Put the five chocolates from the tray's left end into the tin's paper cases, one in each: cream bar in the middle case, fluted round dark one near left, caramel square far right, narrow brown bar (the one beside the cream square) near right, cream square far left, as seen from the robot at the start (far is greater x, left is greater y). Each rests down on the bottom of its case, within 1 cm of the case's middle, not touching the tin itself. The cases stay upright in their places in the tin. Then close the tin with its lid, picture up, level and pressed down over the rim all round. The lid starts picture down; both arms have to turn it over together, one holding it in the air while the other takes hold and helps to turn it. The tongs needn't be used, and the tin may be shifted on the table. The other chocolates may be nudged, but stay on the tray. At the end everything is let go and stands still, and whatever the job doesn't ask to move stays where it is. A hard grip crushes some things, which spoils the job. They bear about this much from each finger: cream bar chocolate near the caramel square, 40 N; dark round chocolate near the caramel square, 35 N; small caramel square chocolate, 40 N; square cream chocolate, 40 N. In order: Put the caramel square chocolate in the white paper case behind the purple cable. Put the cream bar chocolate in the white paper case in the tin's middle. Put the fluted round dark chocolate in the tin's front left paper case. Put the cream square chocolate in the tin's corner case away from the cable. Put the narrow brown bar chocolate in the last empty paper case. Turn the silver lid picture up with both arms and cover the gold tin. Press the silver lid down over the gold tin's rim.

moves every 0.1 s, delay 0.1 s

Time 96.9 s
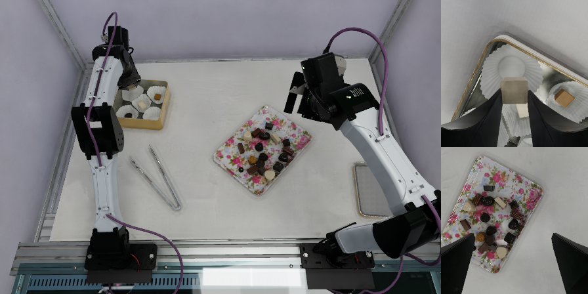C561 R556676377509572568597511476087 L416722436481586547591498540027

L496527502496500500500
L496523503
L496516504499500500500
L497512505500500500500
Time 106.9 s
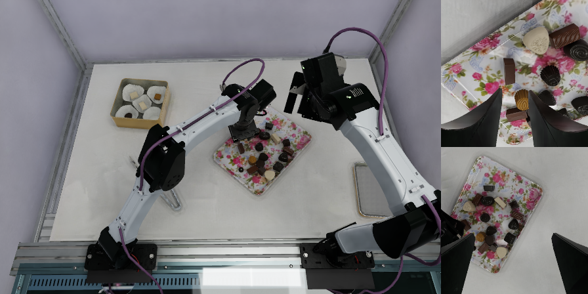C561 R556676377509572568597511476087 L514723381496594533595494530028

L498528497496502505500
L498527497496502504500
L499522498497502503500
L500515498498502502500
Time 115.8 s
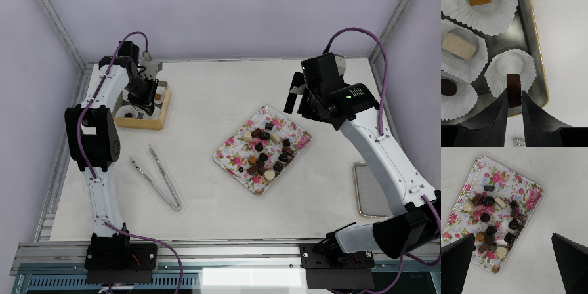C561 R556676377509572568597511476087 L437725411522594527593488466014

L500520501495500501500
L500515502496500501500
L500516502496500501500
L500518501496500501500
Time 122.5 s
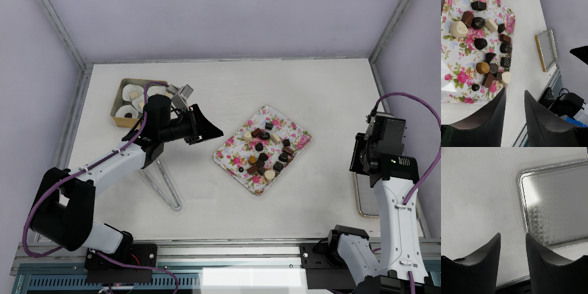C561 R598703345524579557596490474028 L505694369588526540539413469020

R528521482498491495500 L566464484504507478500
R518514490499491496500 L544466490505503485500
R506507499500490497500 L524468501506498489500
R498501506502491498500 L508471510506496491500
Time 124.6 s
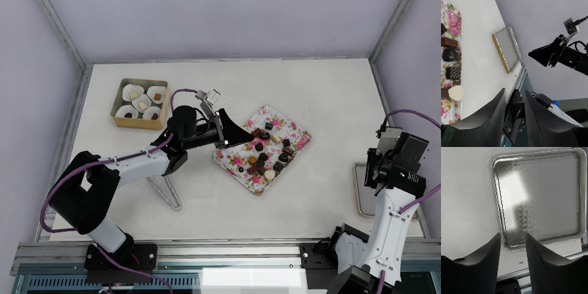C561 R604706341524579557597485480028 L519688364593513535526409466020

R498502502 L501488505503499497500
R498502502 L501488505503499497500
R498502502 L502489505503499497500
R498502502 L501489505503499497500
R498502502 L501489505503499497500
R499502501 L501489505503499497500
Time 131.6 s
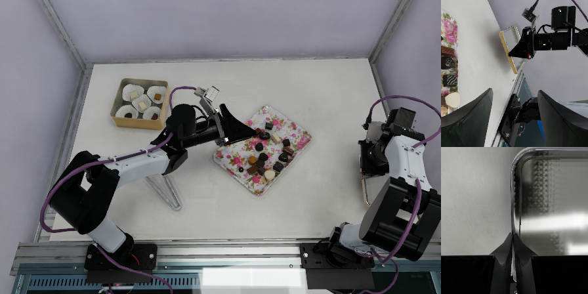C561 R602717351503596528600500491002 L519686366593510537524410464050

R455453532508510510499
R451456539510512511499
R452458542512515512499
R454458546512516513499
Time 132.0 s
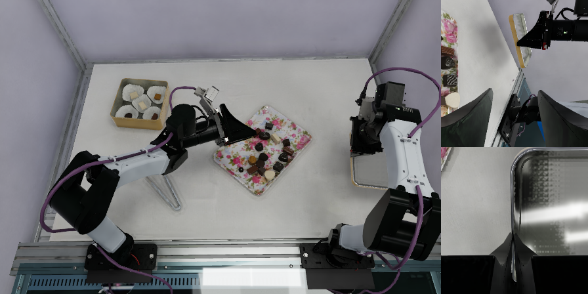C561 R588702363497592539599508488002 L519686366593510537524410464050

R455459548512516513499
R456458551513516512499
R457458552514517512499
R458457553515517511499
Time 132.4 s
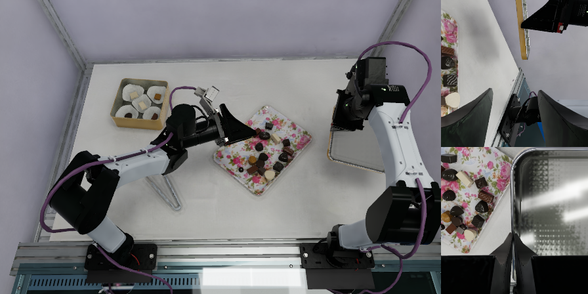C561 R572690377491587549596521480002 L519686366593510537524410464050

R460454556516517510499
R459457555515516509499 L508501503
R457460553514514509499 L516501506
R462479536508510506499 L523502508
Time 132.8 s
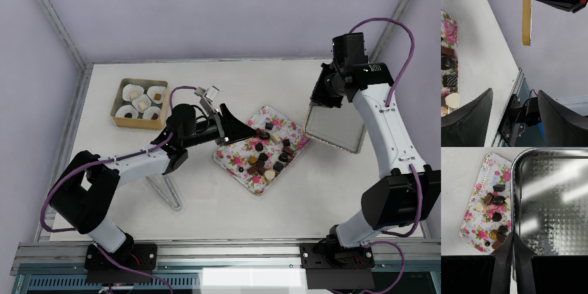C561 R557678391489580560591532474002 L520685367592509537524410464050

R468495520503505503499 L526503508
R474509506498502500499 L528503505
R477513501496499499499 L527502506
R485509501 L519501504
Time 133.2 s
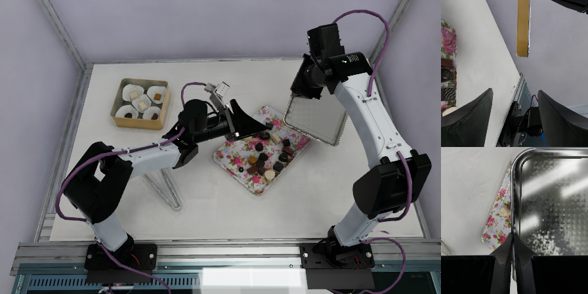C561 R547679393487581558590534473002 L528686371592510537524410464050

R494503504 L510501501
R501497506502502499499 L504501497
R503495506503503499499 L503501496
R503495507503503499499 L503501496
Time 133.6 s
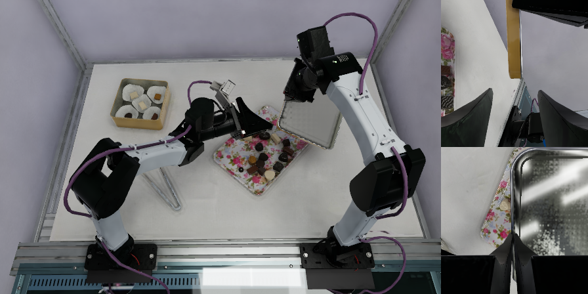C561 R544681392487582555591532474002 L530687372592509538524410464050

R502496507503503500499 L503501495
R502495507503503500499 L503501495
R502495507503502500499 L503501495
R502495507503502500499 L503501495
R502495507503502500499 L503501495
R502495507503502500499 L502501496
R502495507503502500499 L501501497
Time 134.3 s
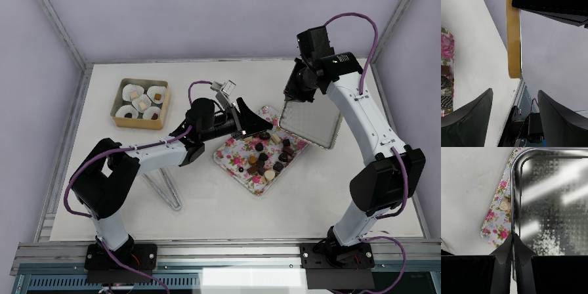C561 R544681392487582555591532474002 L531687371592509537524410464050

R502495507503502500499
R502496507503502499499
R501497506503502499499
R501499505
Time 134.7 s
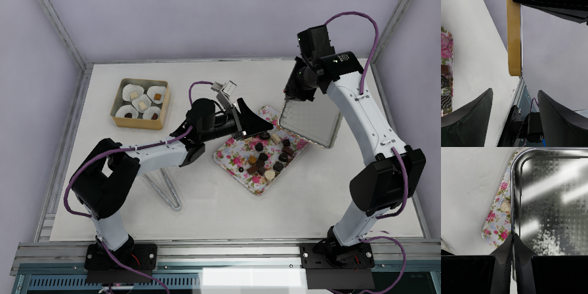C561 R545680393487582556591532473002 L531687371592509537524410464050

R501499504
R500499504
R500499504
R500499504
R500499504
R500499504
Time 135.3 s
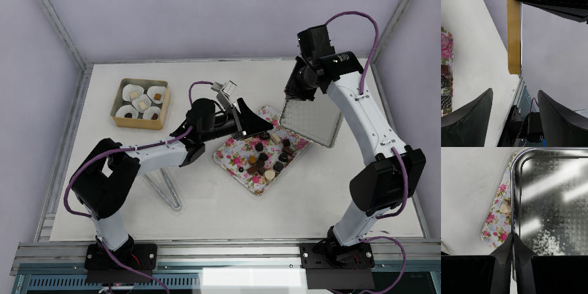C561 R545680393488581557591532473002 L531687371592509537524410464050

R500500503
hold
hold
hold
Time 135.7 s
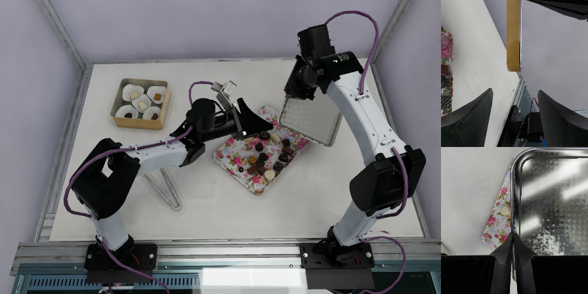C561 R545680394488581558591533473002 L531687371592509537524410464050

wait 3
R500502499
R500502499 L505502502
R500502499 L510503504501501500500
R500502499 L515503506
R500502499 L518503510
R500502499 L515498510
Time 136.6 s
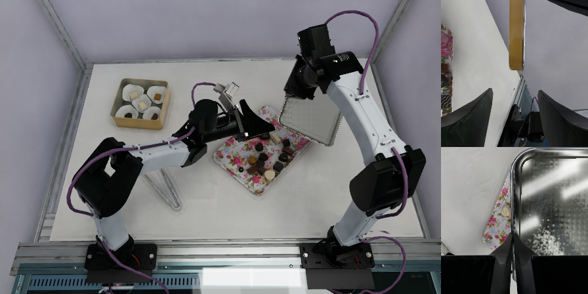C561 R545680394488580558590533473002 L533689371593511536524410464050

R500502499 L513495510503499498500
R500502499 L512494509503499498500
L513495509
L513495509
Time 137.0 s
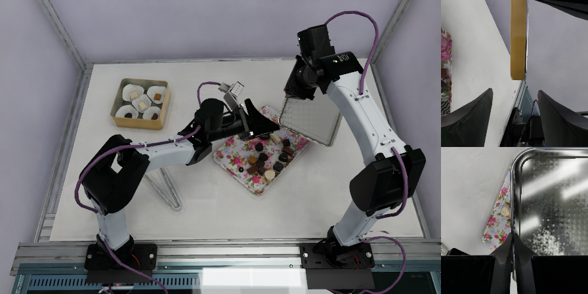C561 R545680394488581558590533473002 L537689372593511536524410464050

L513494509
L512494510
L511494509
L508495507
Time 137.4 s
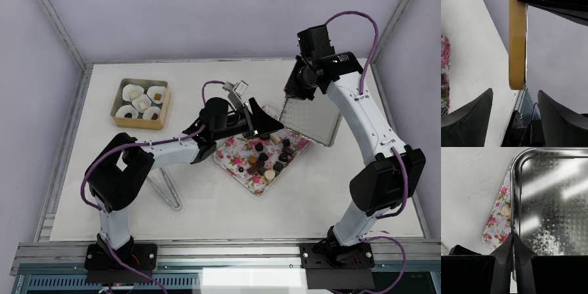C561 R545680394488581558590533473002 L539689373593510536524410463050

L506496506
L505496505
L505496505
L504496506
L504495506
L504495506
L504496506
L504496506
L504496505
L504495505
L504495506
L504495506
L504496506
L504495505
L504496505
L504496506
L504496506
L504496505
L504496505
L504496506
L504496505
L504495505
L504495505
L504495506
L504496506
L504496506
L504495506
L504495505
L504496506
L506494508
L508492511
L507492510
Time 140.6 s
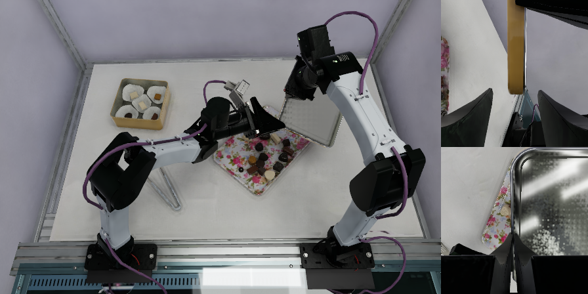C561 R545680394488581558590533473002 L540688374593509537523410463050

L505495508
L503499506
L503500505
L501502503
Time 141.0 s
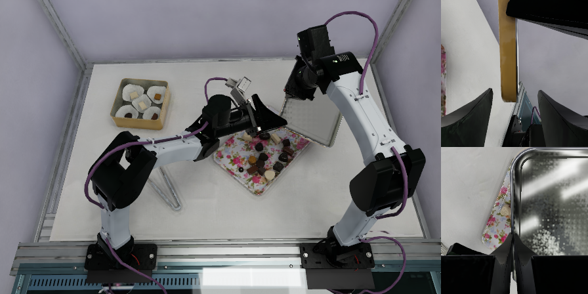C561 R545680394488581558590533473002 L540687375593508537523410462050

L499504500
L500504500
L500504501
L500504501
L499504501
L499504501
L500504501
L500504501
L500504501
L500504501
L500504501
L499504501
L500504501
L500504501
L500503501
L500503501
L500503501
L500503501
L500503501
L500503501
L500503500
L500503500
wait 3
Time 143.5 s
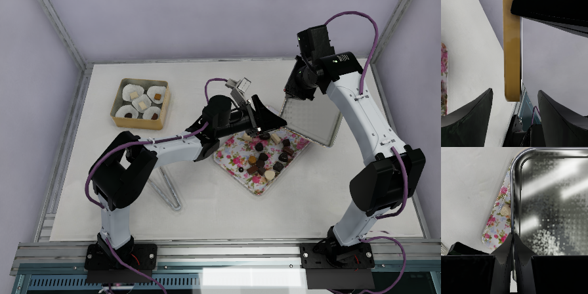C561 R545680394489581558590533473002 L540688375593508537523410462050

hold
L500500500500500500460
L500500500500500500460
L500500500500500500461
L500500500500500500483
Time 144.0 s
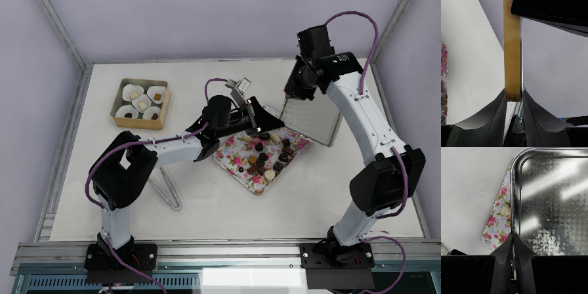C561 R545680394489581558591533473002 L540688375593508537523410462017

L500500500500500500483
L500500500500500500483
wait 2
R500494499504500503499 L499496500504500503490
R500488498508500505499 L499493500508500505490
R501480496513500508499 L498488500513500508490
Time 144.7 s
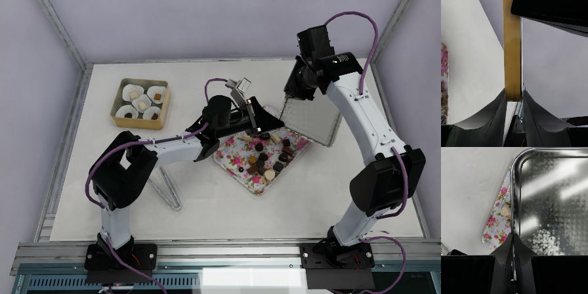C561 R545681394488580559590534473002 L540689375592509537524411461018

R501471494517500511499 L498481500517500510490
R501463493521499513499 L498475500521500512490
R500457493524498515499 L496470502524499514490
R498455494527497517499 L495467503526499516490
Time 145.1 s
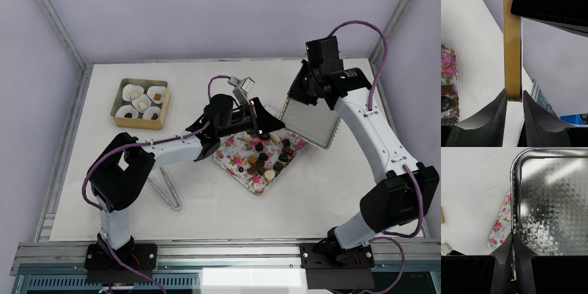C561 R547676391484568571587544477002 L541686374592511536530421447018

R497454494528496518499 L493467504527498517490
R496454494530496519499 L492466505529498518490
R495453493531495519499 L491465505530497518490
R495452492533495519499 L490463505532497519490
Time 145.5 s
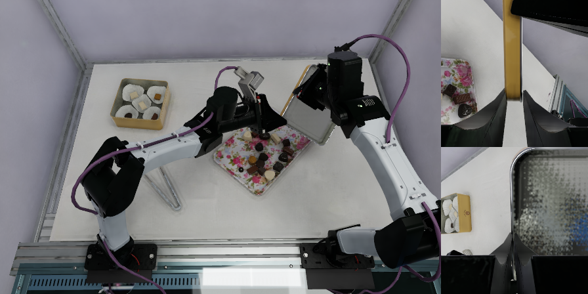C561 R549667388477546586579561489002 L541681374591515538540442429018

R495451491534494520499 L490460505533497519490
R495450490535494520499 L489458504534497519490
R495449489535494520499 L489456504534497518490
R495450488536494519499 L489455503534497518490
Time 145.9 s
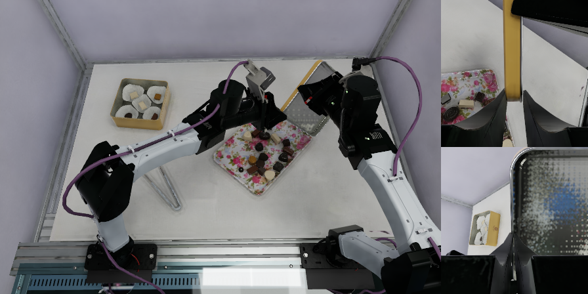C561 R551660385473516595567574507002 L540675375588520543548472417018

R497450487536494519499 L490454502535498518490
R497452485536494518499 L491454500534499517490
R497452484535494518499 L491453498533500516490
R498454483534495517499 L492453496532501515490
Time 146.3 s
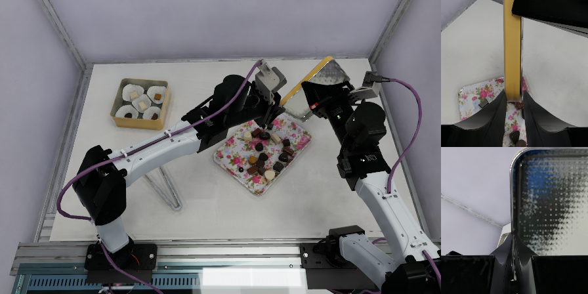C561 R552653383473485595555579528002 L539669377583522551551504414018

R499455482533495516499 L493453494531502515490
R500458482531496515499 L494456493529502514490
R500462483529496514499 L494460492526502513490
R500467484526496512499 L495464491523503512490
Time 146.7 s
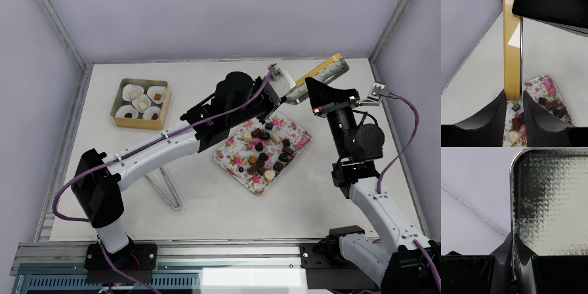C561 R553646380476456587543575550002 L537661379579519558549535420018

R499470484524497511499 L495467490521503511490
R499474486519497508499 L497473489515504509490
R498479487514497506499 L497478488510504506490
R498482489510497504499 L499483487506504504490
